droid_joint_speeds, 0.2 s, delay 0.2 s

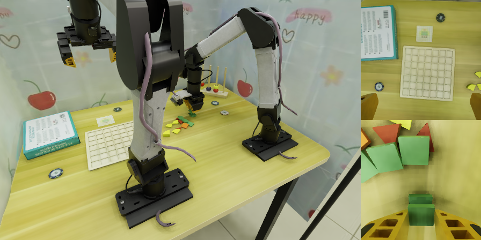R joints 27 106 69 -52 1 -63, 297 -79 35, 2 1 -100, 100 0 2, 24. L joints 14 77 99 -84 5 12, 274 281 312, 47 2 -88, 2 -100 -2, 94. Camera -331 327 474, 73 -40 -56, -48 -88 0

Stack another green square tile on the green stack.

[0.00, 0.00, 0.01, 0.00, -0.01, 0.00, 0.79, 0.00, 0.00, 0.00, 0.00, 0.00, 0.00, 0.00]
